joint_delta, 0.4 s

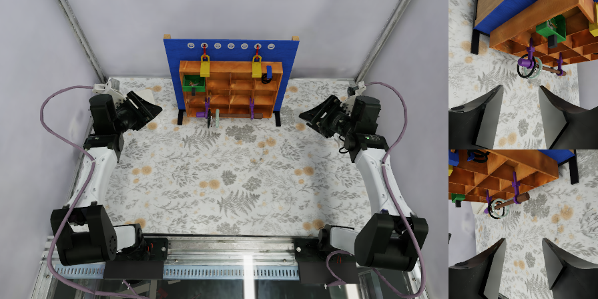R joints -7 70 56 -18 -30 39, 360 -241 246, 80 41 -44, -7 -66 -74, 46. L joints 6 72 53 -4 28 -39, 386 253 246, 86 -36 -35, 0 -71 70, 46. Camera -176 25 981, 50 0 -87, 0 -100 0

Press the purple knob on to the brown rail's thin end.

R490375457362659308501 L510357478291354695501
